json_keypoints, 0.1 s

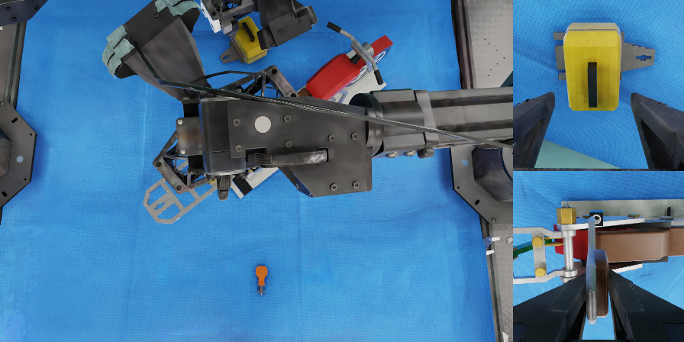R -5 25 241, 31 4 -95, 62 -77 17, 9. L 238 1 86, 1 1 -100, -51 86 0, 54. Camera -141 5 675, 19 -3 -98, 1 -100 4
{"right": {"points": [-42.7, 19.7, 354.4, -14.1, 35.9, 238.0, 4.0, 13.3, 243.1]}, "left": {"points": [236.7, -0.4, 206.2, 219.0, 32.7, 86.3, 257.2, -31.3, 86.2]}}

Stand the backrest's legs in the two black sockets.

{"right": {"points": [-43.8, 20.5, 351.3, -11.5, 31.5, 235.9, 0.9, 16.3, 239.6]}, "left": {"points": [236.7, -0.6, 206.6, 218.8, 33.0, 86.6, 257.7, -32.1, 86.6]}}
